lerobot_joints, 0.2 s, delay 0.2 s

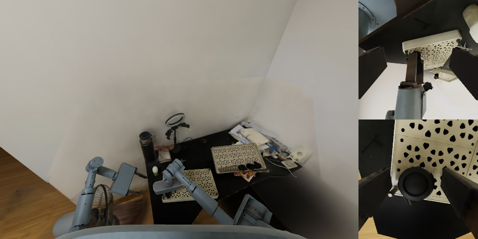R joints 130 -109 -136 -60 11 90 35, 370 76 62, 20 5 -98, 24 -97 -1, 71. L joints -94 -101 83 -107 -36 108 -86, 380 234 123, 4 -71 -71, 98 -9 15, 87. Base. Camera 22 0 875, 82 1 -57, 0 -100 -1
{"right_j1.pos": 130.0, "right_j2.pos": -108.6, "right_j3.pos": -135.6, "right_j4.pos": -59.8, "right_j5.pos": 10.5, "right_j6.pos": 90.3, "right_j7.pos": 34.8, "right_grip.pos": 80, "left_j1.pos": -93.7, "left_j2.pos": -101.0, "left_j3.pos": 82.6, "left_j4.pos": -107.2, "left_j5.pos": -35.7, "left_j6.pos": 108.2, "left_j7.pos": -86.4, "left_grip.pos": 99, "forward.pos": 0.0, "left.pos": 0.0, "turn_left.pos": 0.0}

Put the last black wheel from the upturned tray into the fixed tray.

{"right_j1.pos": 130.0, "right_j2.pos": -108.5, "right_j3.pos": -135.6, "right_j4.pos": -59.5, "right_j5.pos": 10.6, "right_j6.pos": 90.0, "right_j7.pos": 34.8, "right_grip.pos": 0, "left_j1.pos": -93.7, "left_j2.pos": -101.0, "left_j3.pos": 82.6, "left_j4.pos": -107.2, "left_j5.pos": -35.7, "left_j6.pos": 108.2, "left_j7.pos": -86.4, "left_grip.pos": 99, "forward.pos": 0.0, "left.pos": 0.0, "turn_left.pos": 0.0}
